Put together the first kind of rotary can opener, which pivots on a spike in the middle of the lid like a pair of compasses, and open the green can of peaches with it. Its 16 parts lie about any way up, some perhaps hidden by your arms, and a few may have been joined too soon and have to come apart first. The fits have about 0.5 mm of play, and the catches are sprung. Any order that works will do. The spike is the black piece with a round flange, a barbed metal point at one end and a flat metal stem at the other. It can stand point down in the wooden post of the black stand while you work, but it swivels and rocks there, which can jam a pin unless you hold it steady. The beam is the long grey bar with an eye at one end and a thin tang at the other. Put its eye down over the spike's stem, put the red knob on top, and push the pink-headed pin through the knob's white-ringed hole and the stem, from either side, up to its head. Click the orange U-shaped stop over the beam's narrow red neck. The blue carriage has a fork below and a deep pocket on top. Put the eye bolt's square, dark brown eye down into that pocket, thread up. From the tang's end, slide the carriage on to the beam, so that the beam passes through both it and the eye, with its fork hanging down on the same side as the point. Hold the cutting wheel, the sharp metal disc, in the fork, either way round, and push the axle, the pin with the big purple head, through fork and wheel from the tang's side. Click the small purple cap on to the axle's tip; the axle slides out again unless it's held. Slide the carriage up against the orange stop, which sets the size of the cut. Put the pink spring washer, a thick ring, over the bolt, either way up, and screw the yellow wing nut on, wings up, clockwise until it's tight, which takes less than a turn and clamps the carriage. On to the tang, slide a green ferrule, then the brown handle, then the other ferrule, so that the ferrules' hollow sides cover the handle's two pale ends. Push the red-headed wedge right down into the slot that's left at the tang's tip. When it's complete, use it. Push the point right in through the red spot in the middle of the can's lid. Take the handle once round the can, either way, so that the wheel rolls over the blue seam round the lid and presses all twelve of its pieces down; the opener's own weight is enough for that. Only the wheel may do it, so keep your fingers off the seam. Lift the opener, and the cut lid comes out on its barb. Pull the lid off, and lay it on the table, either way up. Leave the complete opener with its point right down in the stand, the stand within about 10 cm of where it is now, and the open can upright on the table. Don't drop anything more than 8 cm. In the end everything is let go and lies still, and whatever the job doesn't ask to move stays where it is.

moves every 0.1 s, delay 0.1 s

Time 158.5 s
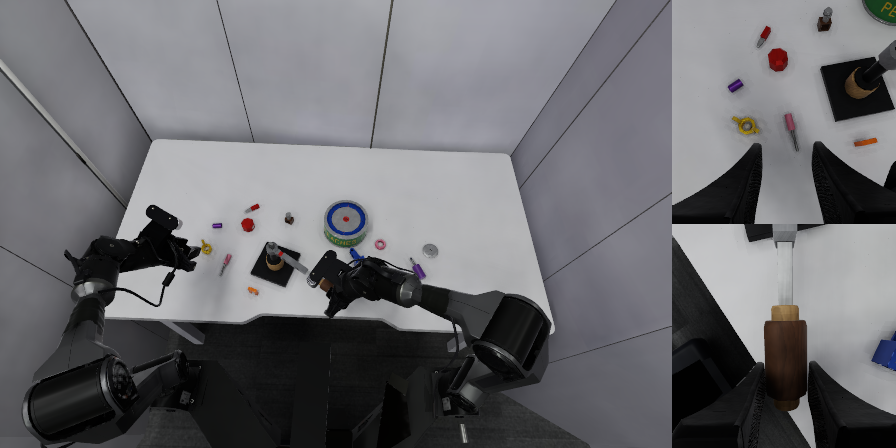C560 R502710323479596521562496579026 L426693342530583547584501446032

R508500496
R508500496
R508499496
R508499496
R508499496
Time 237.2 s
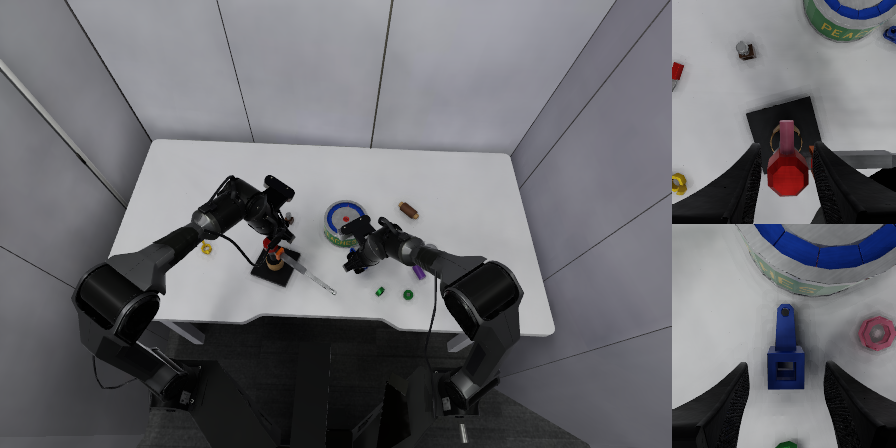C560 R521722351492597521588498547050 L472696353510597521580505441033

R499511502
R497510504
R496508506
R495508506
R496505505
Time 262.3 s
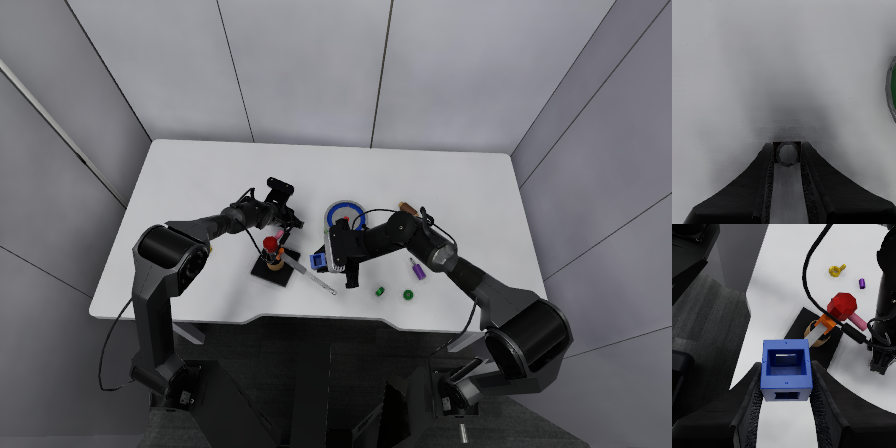C560 R494681328431572507492484598029 L476727384521587544590501456016

L499501498499500500485
L499501498499500500485
L500501497
L500501497
L500501497
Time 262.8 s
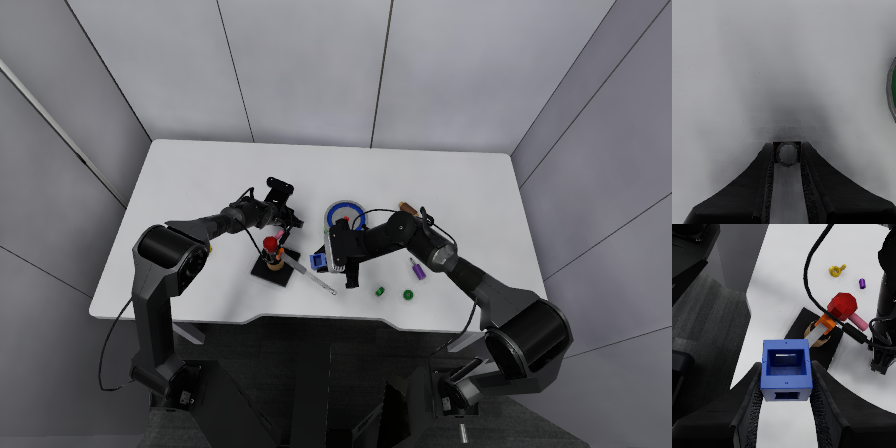C560 R494681328431572507492484598029 L476727384521587544590501456016

L499501498
L499501498
L499501498
L500501497
L500501497
L500501497
L499501498
L499501498
L499501498
L500501498
L500501497
L499501498
L499501498
L499501498
L499501498
L499501498
L500501498
L500501498
L499501498
L499501498
L499501498
L499501498
L499491498
L500481497
L504463496501504501490
L509447496504507502490
L516433489506512502490
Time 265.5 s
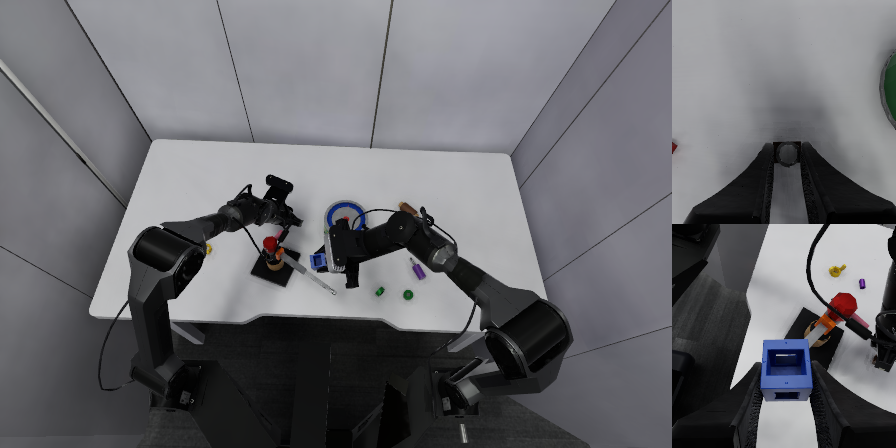C560 R494681328431572507492484598029 L475722384521588543589502454016

L521426480507515503490
L523425468507518504490
L523426461507519504490
L521432452507521504490
L519436447507522504490
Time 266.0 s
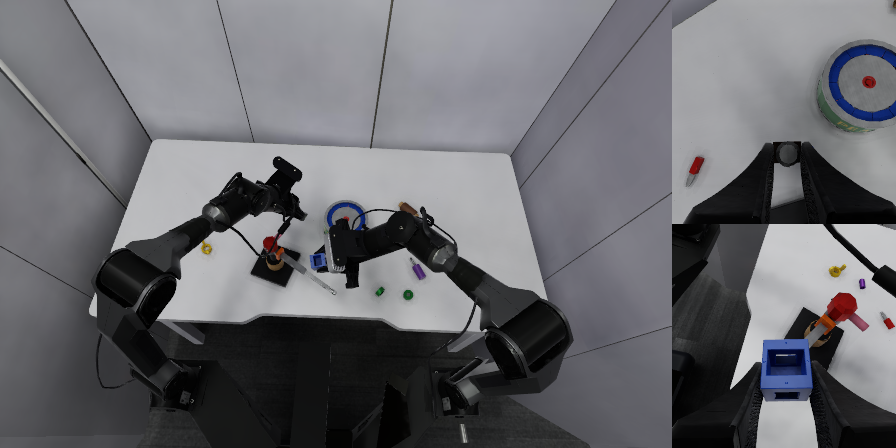C560 R494681328431572507492484598029 L482697376526584547579509439016

L517443439506523504490
L515450433506524505490
L513459427506526505490
L513467423506528506490
L514479427506529506490
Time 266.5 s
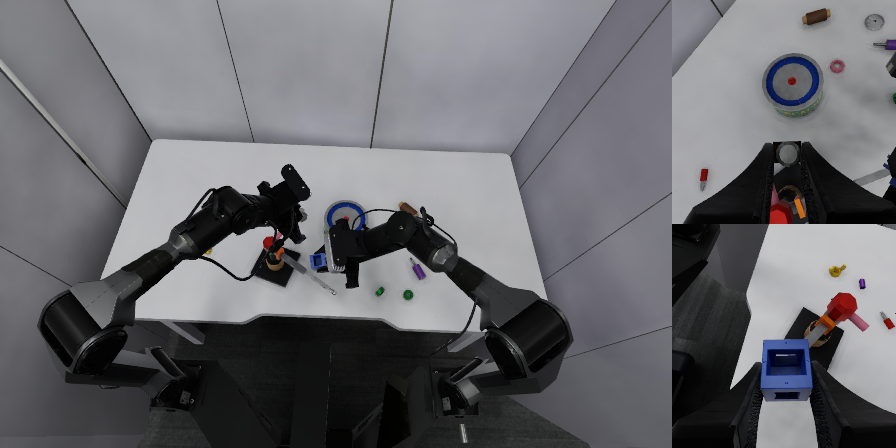C560 R494681328431572507492484598029 L489671349539581545552521417016

L515488432506528505490
L515499447505524505490
L515504458504520504490
L511509474502513503490
L507511486501507501490
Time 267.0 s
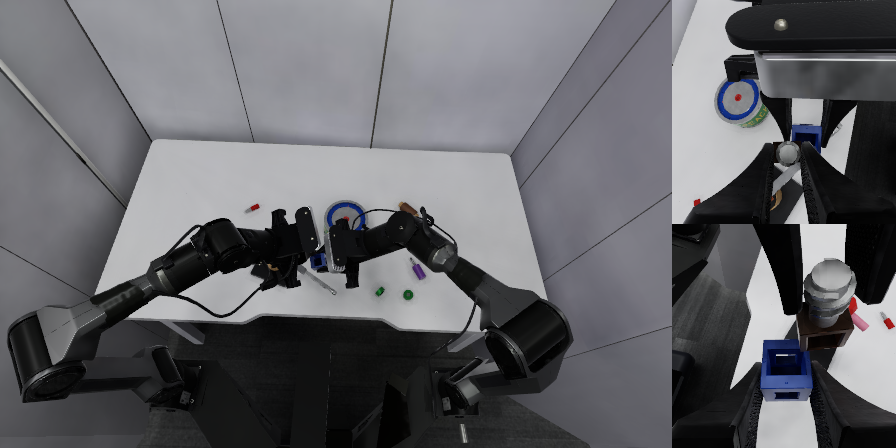C560 R494681328431572507492484598029 L494668326548581535519530406016

L503506494501503500490
L502502496
L502500497
L501499497
L501499497
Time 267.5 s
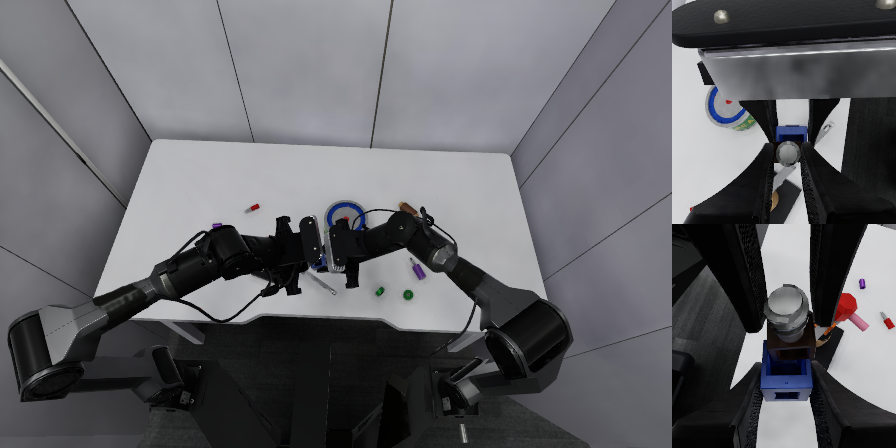C560 R494681328431572507492484598029 L495670324548581534516530406016

L501500497
L501500497
L501499497
L501499497
L501500497
L501500497
L501500497
L501500497
L501500497
L501499497
L500499498
hold
hold
L499498500
L499498500
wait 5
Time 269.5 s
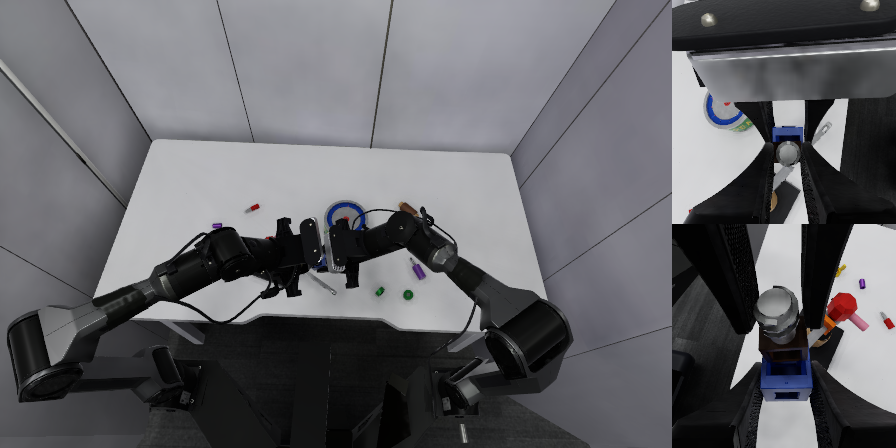C560 R494681328431572507492484598029 L495671323549581534515530406016

hold
hold
hold
L501499501501501500490
L502499502
L502499502
L502499501
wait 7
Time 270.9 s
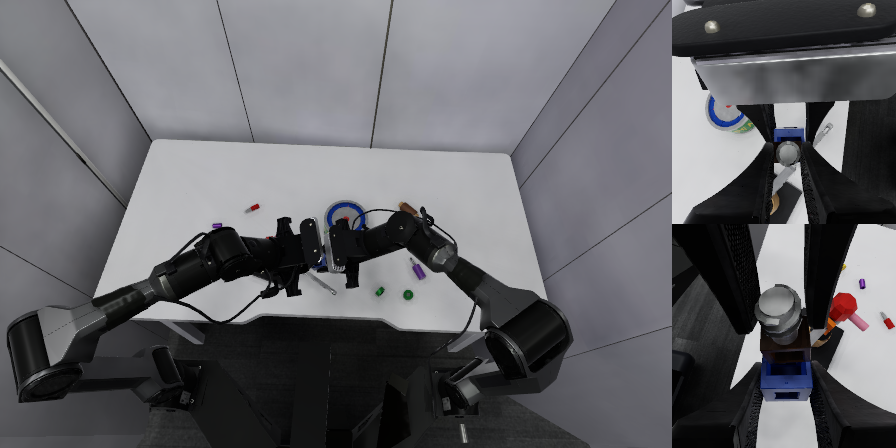C560 R494681328431572507492484598029 L496670324549580534514531406016

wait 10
L500502501
L500504501
L500506502
L500507502
L499509502
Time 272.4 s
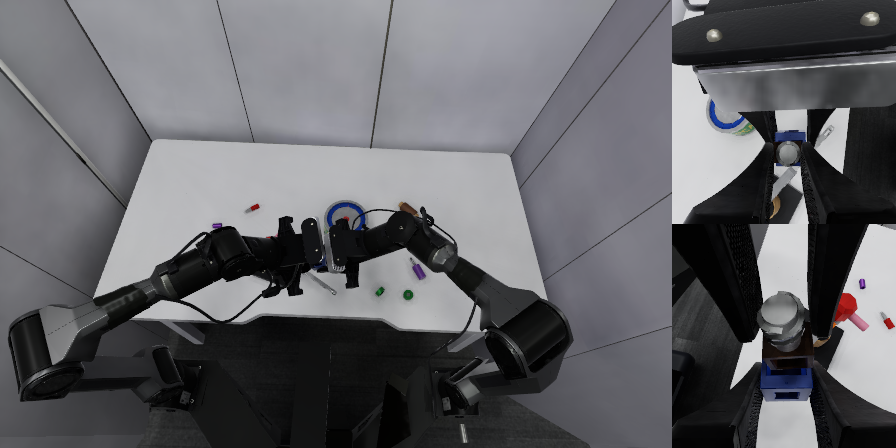C560 R494681328431572507492484598029 L496670324550580534514532406016

L499509502
L498508501
L498506501
L498505501
L498504501
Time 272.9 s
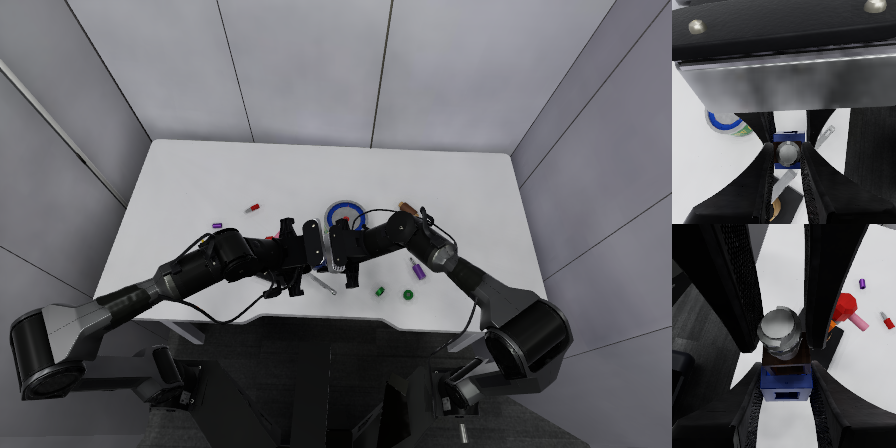C560 R494681328431572507492484598029 L497672324550580534514532406016

L498505501
L497504501
L497504501
L497504501
L498504501
L498504500
L498504500
L497504501
L497504501
L497504501
L498504500
L498504500
L497504501
L497504501
L497504501
L498504500
L498504500
L497504501
L497504501
L497504501
L498504500
L498505501
L498506501
L498506501
L498506501
L497506501
L497506501
L497506501
L497506500
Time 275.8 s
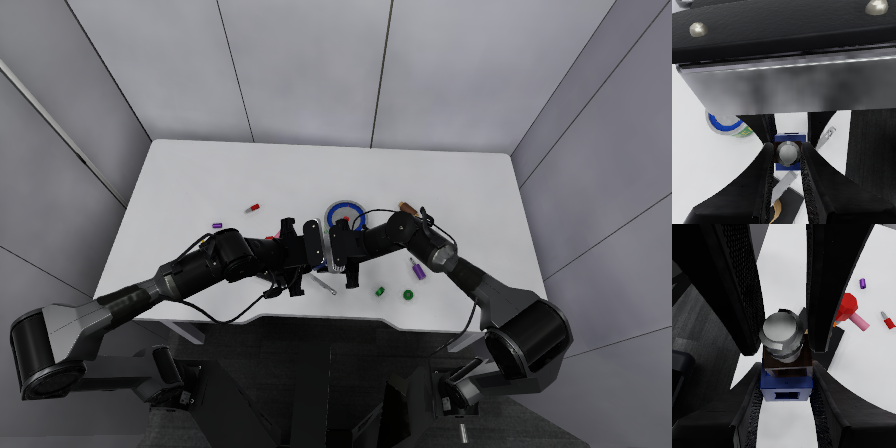C560 R494681328431572506492484598029 L497672324550579535514532406016

L497506500
L497506500
L497506500
L497506500
L497506500
L497505500
R499498500 L497504500
R499498500 L497504500
R499498500 L497504500
R499498500 L497504500
R499498500 L497504500
L497504500
L497504500
L497503500
L497503500
L497503500
L497503500
L497503500
L498503500
L499503499
L500503498
L502504497
L503504496
L503505497
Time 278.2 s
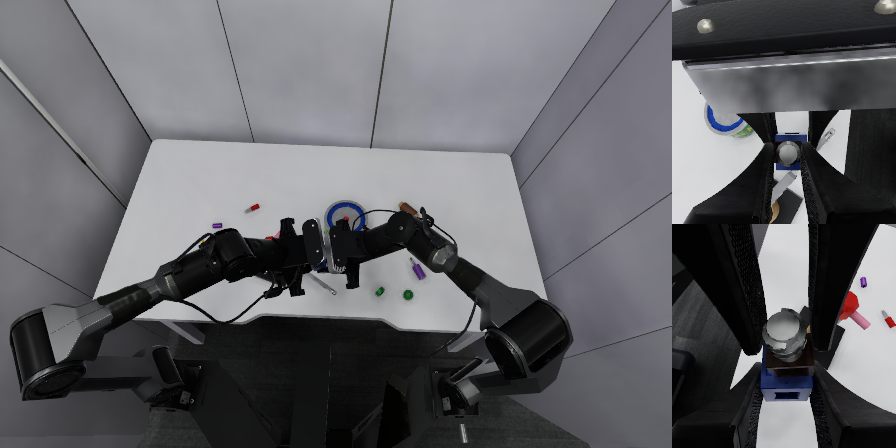C560 R494682328431573506492484598029 L497672325551579535515531406016

L503506497
L503506497
L502506497
L502505497
L502505497
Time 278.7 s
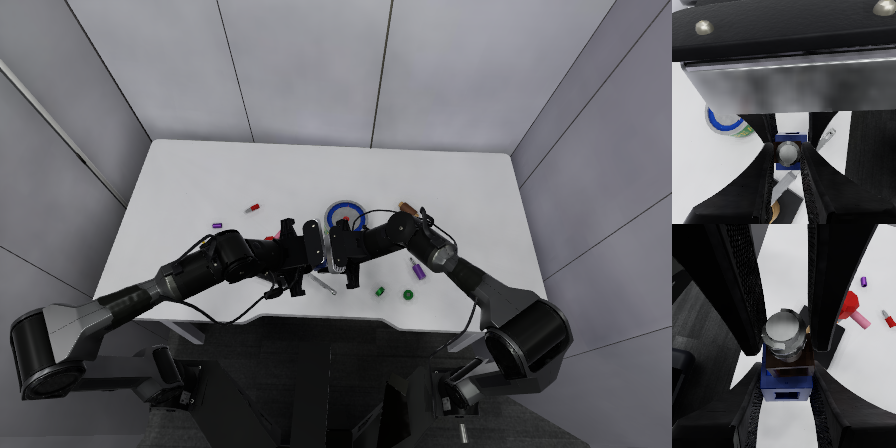C560 R494682328432573506492484598029 L497672325550579535515532406016

L502505497
L502505497
L502505497
L502505497
L503504496
L504504496
L504504496
L504505496
L504505496
L504505496
L504505496
L504505496
L504505496
L504505496
L504505496
L504505496
L504503495
L504501495
L502499495
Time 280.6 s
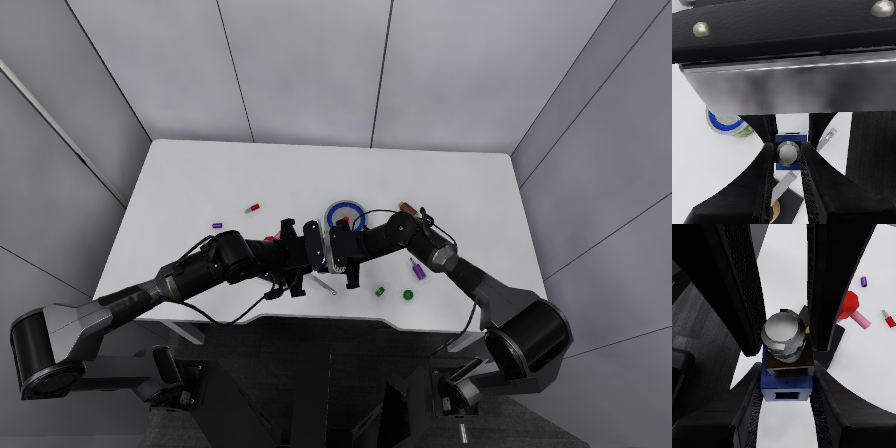C560 R494682328432573506492484598029 L497672325550579536515532407016

L501497495
L500496496
L499495497
L498494498
R502502501 L497493498
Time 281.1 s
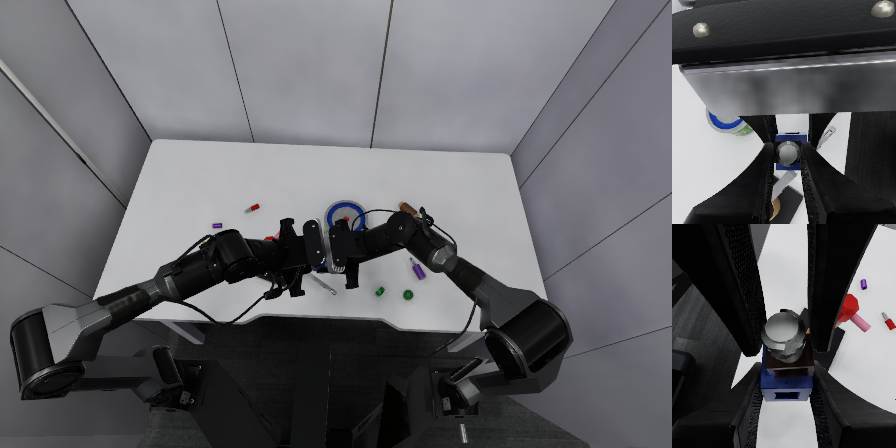C560 R493681327431572506492484598029 L497672324549580535515532407016

R502502501 L498493497
R503503501 L499494497
R503503501 L500495497
R504504501 L500495497
R504504501 L501495498
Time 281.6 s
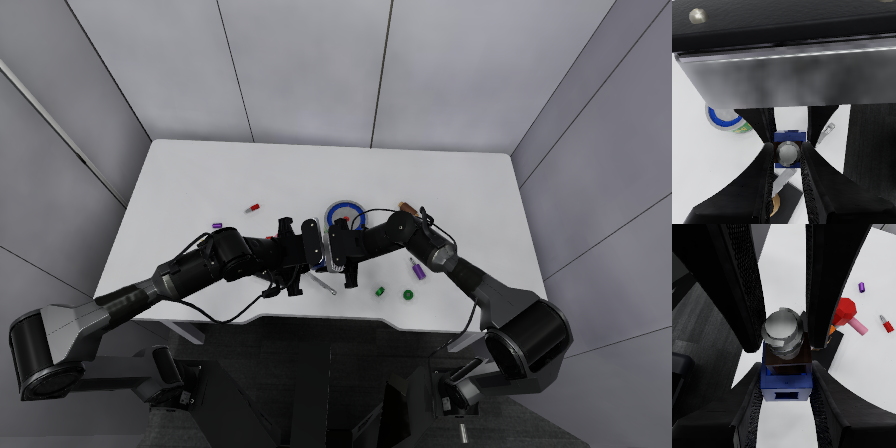C560 R493680328430571506492484598029 L496671324549580534514532406016

R504505501 L502494498
R504505501 L502494498
R504505501 L502494498
R504505501 L502495498
R504505501 L502494498
R504505501 L502494498
R503505501 L502495498
R503505500 L502495498
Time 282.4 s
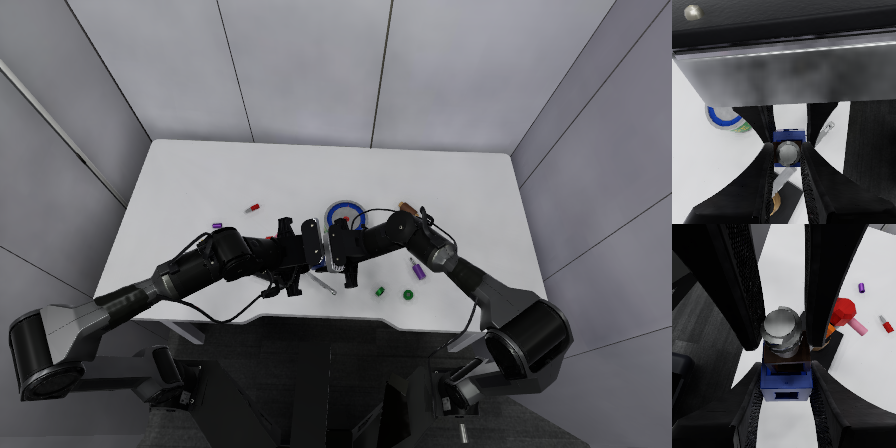C560 R493680328430571506492484598029 L496671324548581534514532406016

R503504500 L502494498
R503505500 L502494498
R503505500 L502494498
R503504500 L502494498
R503504500 L502494498
R503505500 L502495499
R502505500 L502496499
R502505500 L502496500
R503505500 L502496500
R503505500 L501496500
R502506500 L501496500
R502506500 L502497500
R503506500 L502497500
R503506501 L501497500
R502506501 L501497500
R502506500 L502497500
R502506500 L501497500
R503506501 L501497500
R503506501 L501498500
R502506500 L501498500
R502506501 L501498500
R502506500 L501498500
R502506500 L501498500
R502506501 L501498500
R503506501 L501498500
R503506500
R502506500
R502506500
R502506501
R503506501
R502506500
R502506500
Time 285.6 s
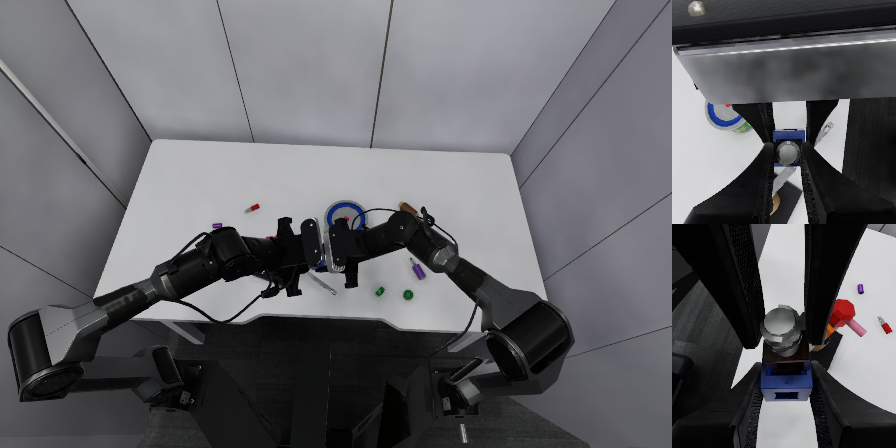C560 R493679327430571507492483598029 L496671324549580534514531406015

R502507501
R502507501
R502507501
R502507501
R502507501
R502506500
R502506500
R502506500
R502505500
R502505500
R502506501
R502505500
R502505500 L500501501
R502506500
R502506500
R502505501 L500502501
R502505500 L499502501
R502505500 L499502500
R502505500 L499502500
R502506500 L499502501
R502505500
R502505500
R502505500
R502505500
R501505500
R501505500
R501505500
R501504500
R501505500
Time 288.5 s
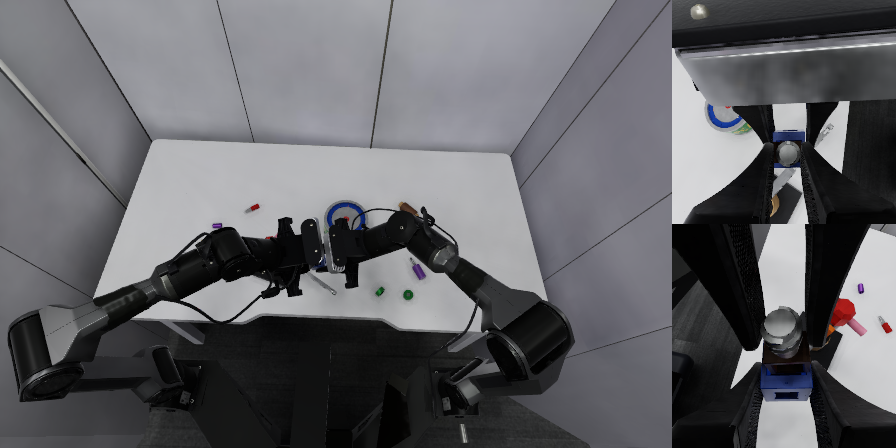C560 R493680327430571507492483598029 L496671324549580534514531406015

R501504501
R501504500
R501504500
R501504500
R501504501
R501504500
R501504500
R501504500
R501503501
R501503501
R501503501 L500501500
R501503500 L500502500
R501503500
R501503501
R501503501
R501503501
R501503500
R500503500
R500502500
R500502500
R500502500
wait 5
L502501499
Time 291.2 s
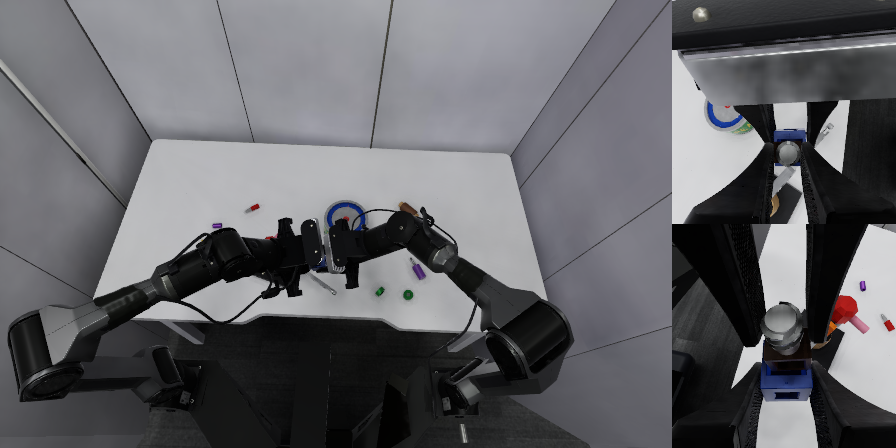C560 R493681327431572506492484598029 L496671324549580534514531406015

L503501499
L503501498
L504501498
L504502498
L504503499
L503502499
L502502499
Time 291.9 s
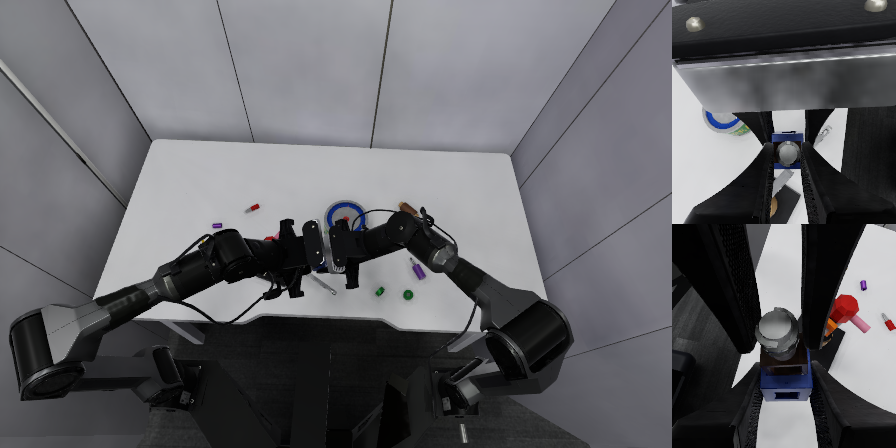C560 R494681327431572506492484598029 L497672323549580534514531406015

L502501499
L502501500
L502501500
L502501499
L502501500
L502501500
L502501499
L502501500
L502501500
L502501499
L502501500
L502501500
L502501499
L502501500
L502501500
L502501499
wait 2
L502501499
L502501499
L502501499
hold
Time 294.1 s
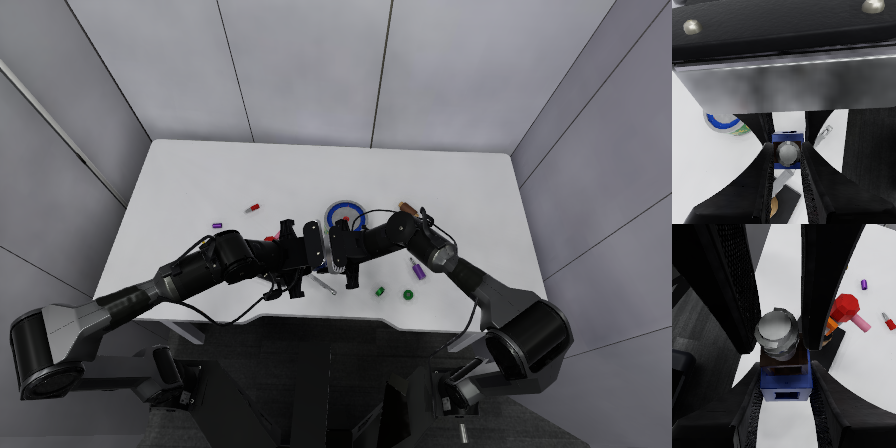C560 R494681327431572506492484598029 L497672323549580534514532406015

hold
L502500499
L503500498
L503500498
L503501498
L503501499
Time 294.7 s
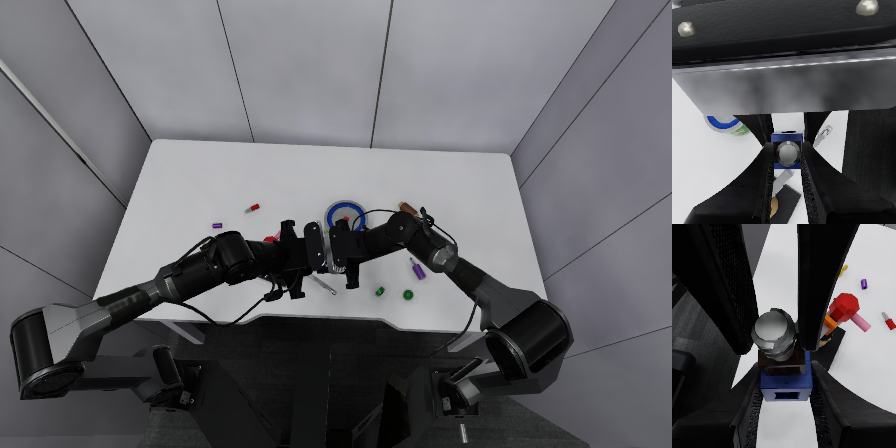C560 R494681327431572506492484598029 L497672323549580535514532406015

L502500499
L502500499
L502501499
L502500499
L502500499
L502500499
L502500499
L502500499
L502500499
L502500499
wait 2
L501497499
L500495499
L499494500
L495494502
L492494504
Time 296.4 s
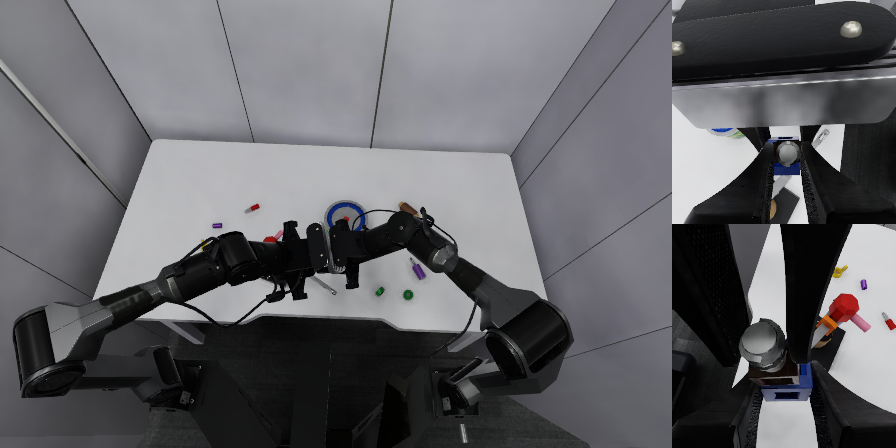C560 R494681327431572506492484598029 L499671322550580534514531406015

L489495506
L490495505
L491496504
L492495503
L492495503
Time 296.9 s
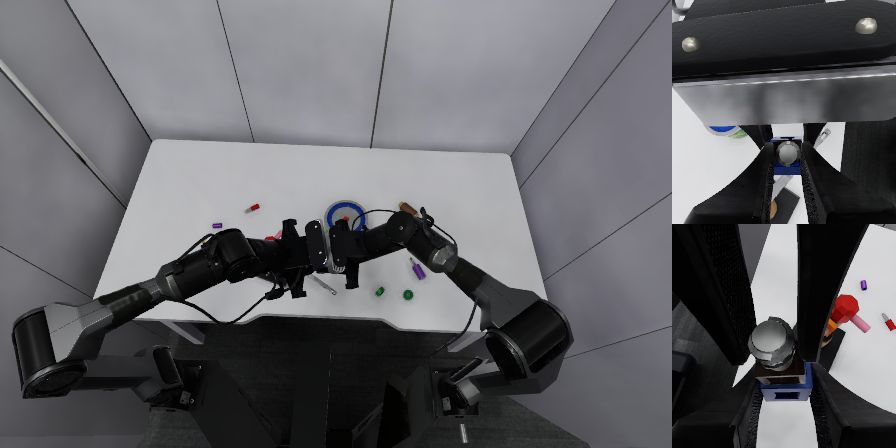C560 R493681327431572506492484598029 L498671323550580533514531406015

L492496503
L492496502
L492496502
L492496503
L492496503
L492496503
L492496502
L492496503
L492496503
L492496503
L492496502
L492496502
L493496502
L494495502
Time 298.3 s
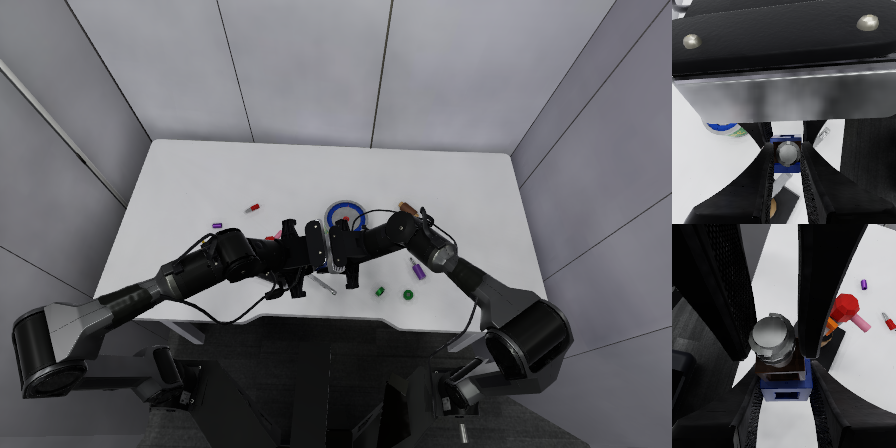C560 R494681327431572506492484598029 L498671323549580533514530406015

L494495501
L494495501
L494495501
L494495501
L494495501
L495495501
L494495501
L494495501
L494495502
L494495501
L495495501
L495495501
L493494502
L491494502
L490493501
L489492501
L490493501
L492494501
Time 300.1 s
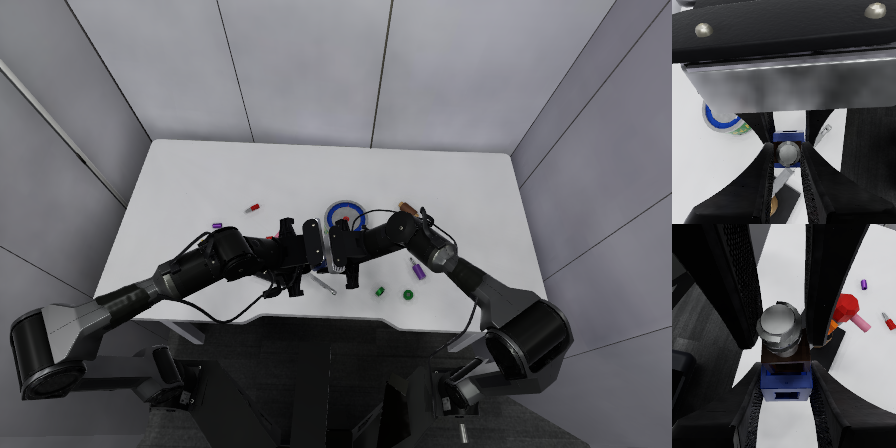C560 R494681327431572506492484598029 L496671324549581533514530406015

L493495500
L493495500
L493495500
L493495500
L494495500
L494495500
L495496500
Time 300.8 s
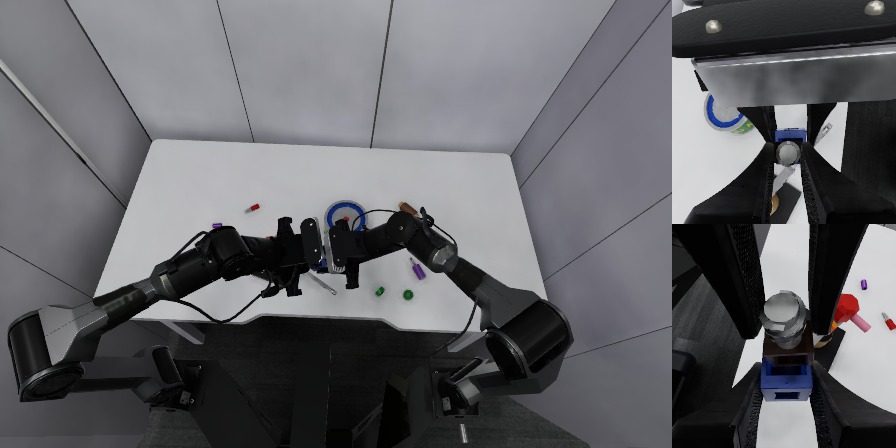C560 R494681327431572506492484598029 L496670324549580533514531406015

L496497501
L496497501
L497497501
L497498500
L497498500
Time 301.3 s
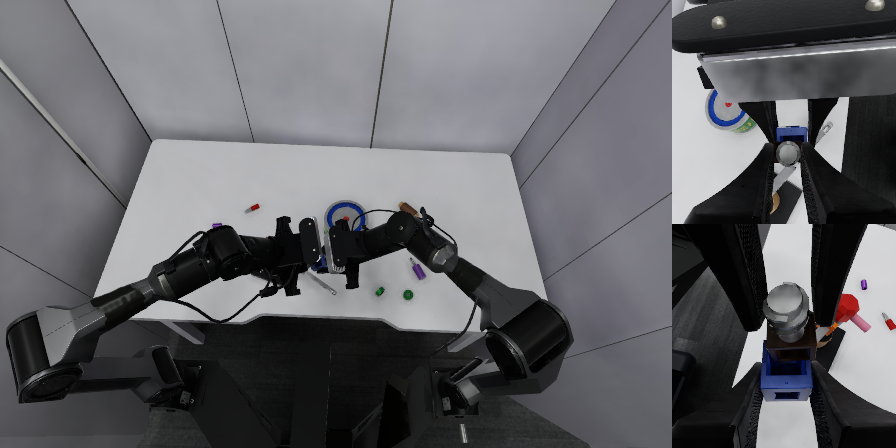C560 R494681327431572506492484598029 L495670324549580534514531406015

L498498500
L498498500
L498498500
L498499500
L498499500
L498498500
L498498500
L498498501
L498498501
L498498500
L498498500
L498498500
L498498501
L498498500
L498498500
L498498500
L500499500
L503500499
L503500499
L502500499
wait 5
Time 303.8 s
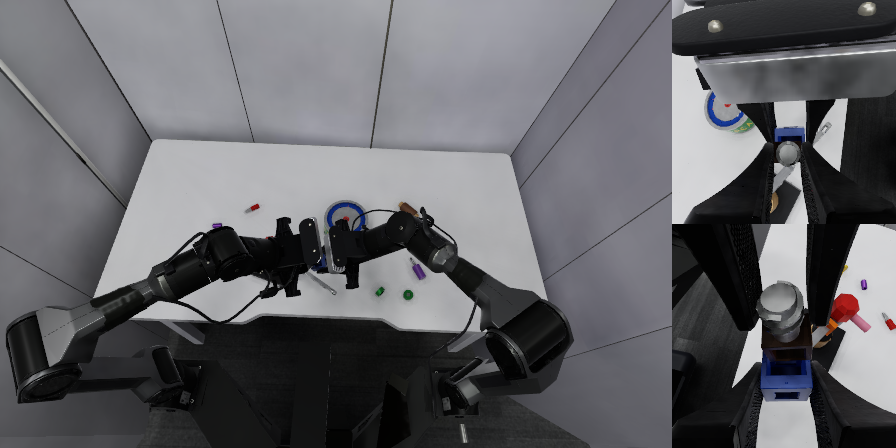C560 R494681327431572506492484598029 L495670323549580534514531406015

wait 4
L502500501
L503501501
L502501501
L502501501
L501501501
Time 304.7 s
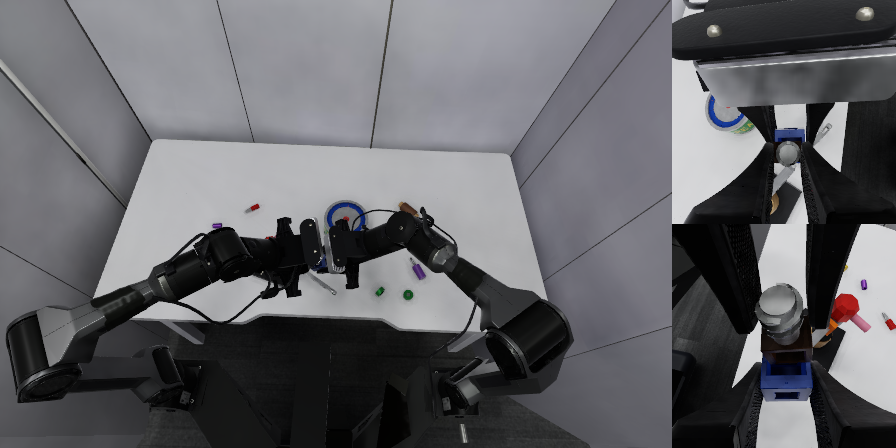C560 R494681327431572506492484598029 L496670323549580534514531406015

hold
L501501501
L501501501
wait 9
L500502500
L500504501
L500506501
L499508500
L498510500
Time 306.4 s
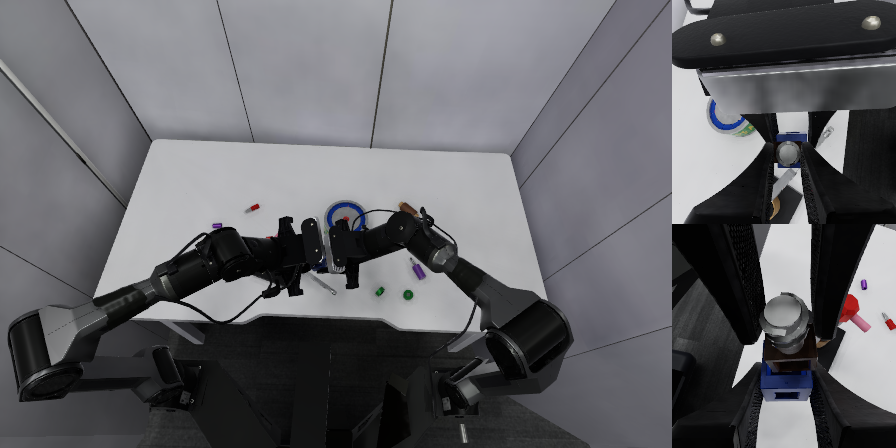C560 R494681327431572506492484598029 L497670324550579535515532406015

L498510500
L498509500
L498507500
L498506499
L498505499
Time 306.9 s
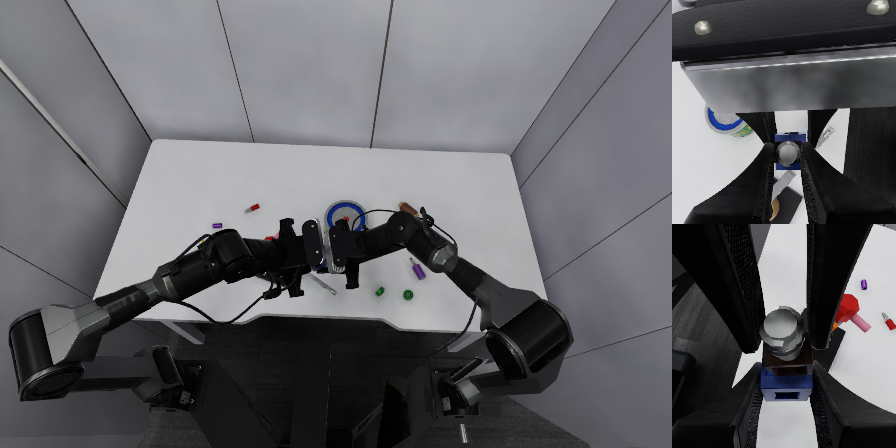C560 R494681327431572506492484598029 L497671324550579535515532406015

L498505499
L497505499
L497505499
L498505499
L498505499
L498505499
L498505499
L498505499
L498504499
L498503499
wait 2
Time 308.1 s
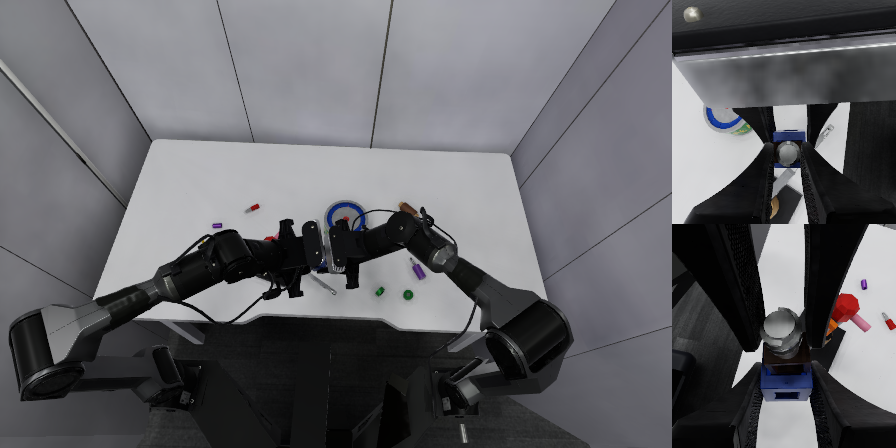C560 R494681327431572506492484598029 L497672324550580534514532406015

L500501498
L502502498
L503502497
L503502497
L503503497
L503504498
L503504498
L503503498
L503503498
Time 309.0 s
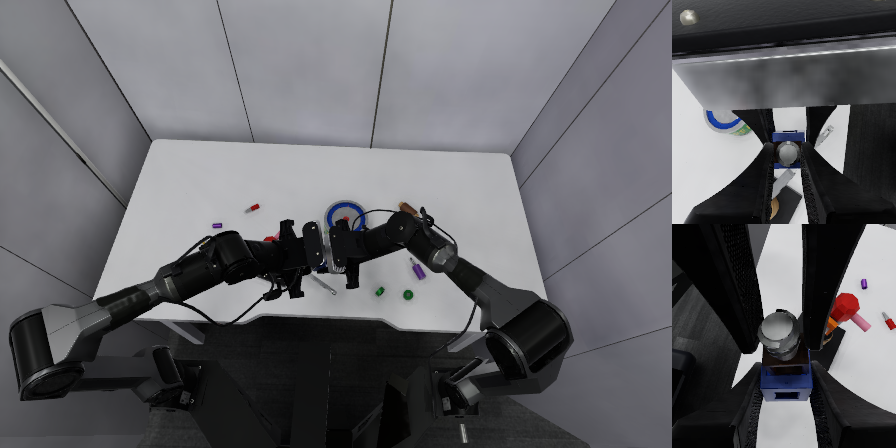C560 R494681327431572506492484598029 L497672324550580535514532406015

L503503498
L503503498
L502503498
L502503498
L502503498
L502503498
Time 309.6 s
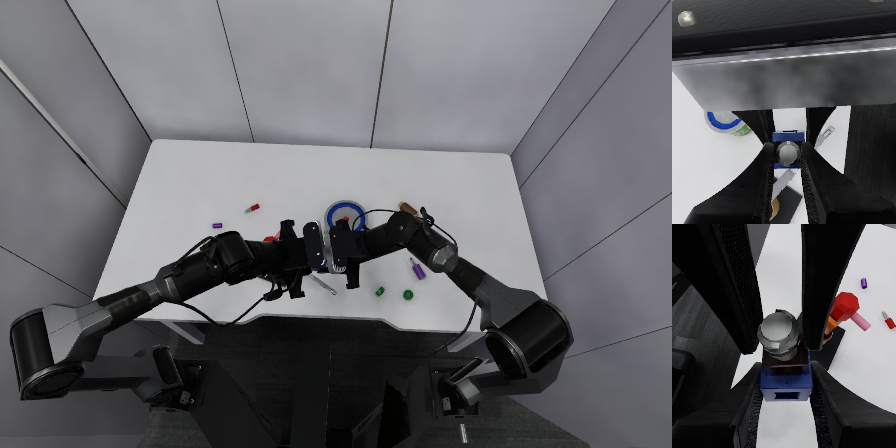C560 R494681327431572506492484598029 L497673324549580535514532406015

L502503498
L502502498
L502503498
L501502498
L501502498
L502502498
L501503498
L501502498
L501502498
L501502498
L502502498
L502502498
L501502498
L501502498
L501502498
L501502498
L502502497
L503501496
L503501497
L503499498
L503498498
L503498498
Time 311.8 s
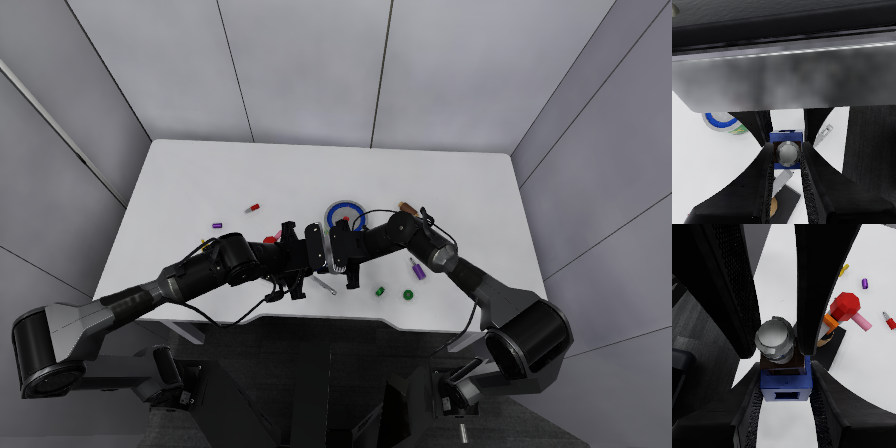C560 R494681327431572506491484598029 L497674323548580535515532406015

L503498498
L503498498
L503498498
L503498498
L503498498
L503498498
L502499499499501498490
L500499500498502496490
L499500501497502494490
L498500502497502493490
L498499502497502493490
R500498501 L497499502498502493490
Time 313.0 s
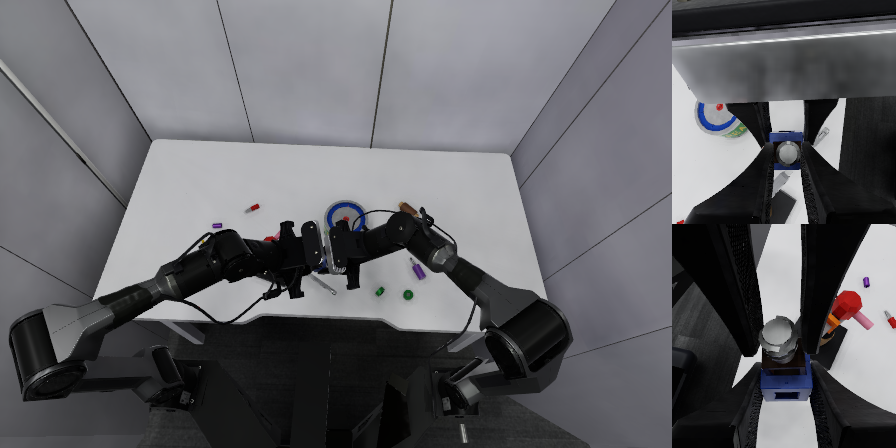C560 R494682327432573505491484598029 L497674324552579531515527405015

L497500502498502493490
L496500503498502493490
L496501503498503494490
L496501503498503494490
L496501502499502495490
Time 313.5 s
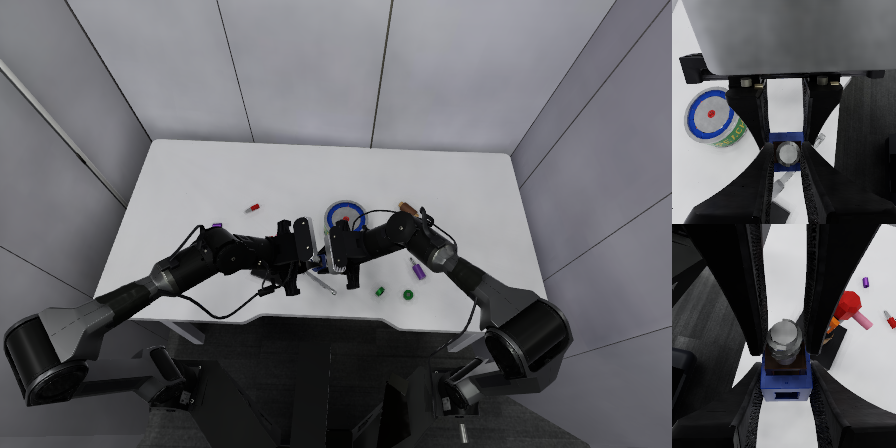C560 R494681327431572506492484598029 L497675324560576526514521403015

L498500502500501497490
R502502500 L499498501
R502502500 L499497501
R502502500 L498497500
R502503500 L498496501
R502503501 L498496500
R502502500 L498496500
R502502500 L498496500
R502503500 L498496500
R502503500 L498496500
R502503500 L498496500
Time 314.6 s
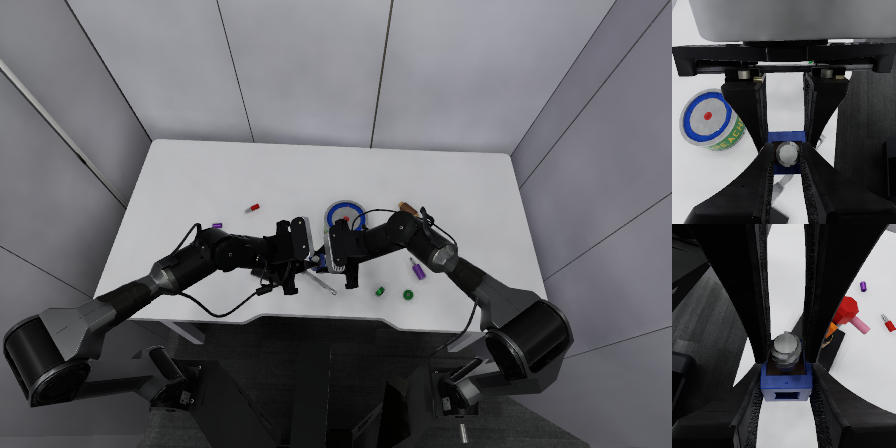C560 R493680327430572506492484598029 L497677325562575524514520403015

R502503500 L498496500
R502503500 L498497500
R502503500 L498497500
R502502500 L498497500
R502502500 L498496500
R501502500 L498497500
R501502500 L498497500
R501502500 L498497500
R501502500 L498497500
R501502500 L498497500
R501502501 L499497500
L499498500
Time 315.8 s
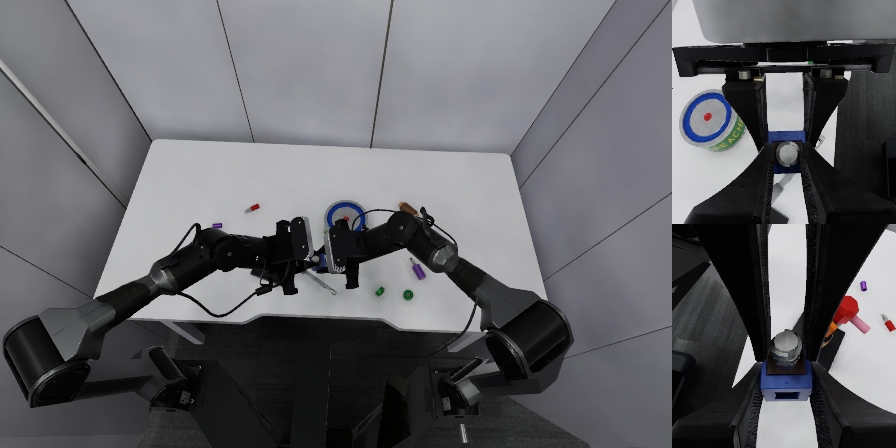C560 R493681327431572506492484598029 L497676325563574524514520403015

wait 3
R506505499499505497490
R511509498498510494490
R521520501498519491490 L500499500500500500523
R530532505498526489490 L500499500500500500523
R538543511499532488490 L499499502500499500518
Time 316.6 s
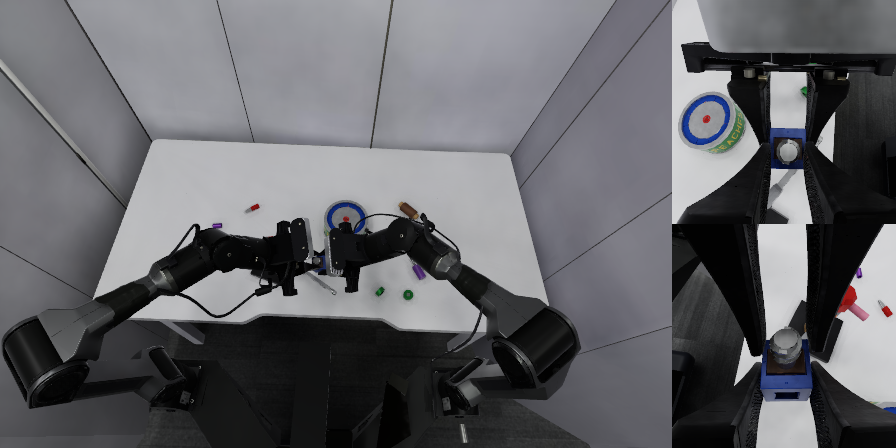C560 R495681327434574511498484599029 L497676324563574523512520403020

R538543513502534491490
R537538513506534496490 L494493499
R537536512509534500490 L487485496
R530529506511530507490 L480480496500498500500
R523522501512525512490 L476478497500497500500
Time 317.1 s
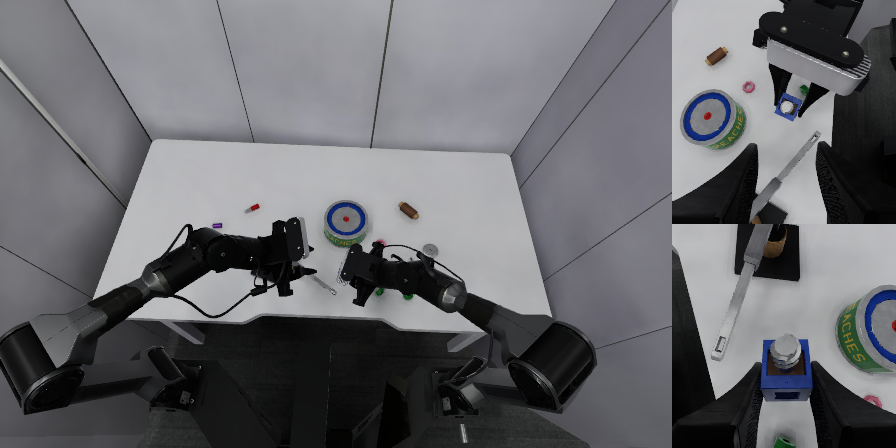C560 R511701332457580541545479587029 L494674323563574523513520403037

R512513492511517517490 L465483506499490500500
R504506490506510517490 L473490507499491500500
R495503481504504521490 L466494512498487500500
R488502470500499523490 L463506516497484501500
R485503462496497526490 L457516520495480502500
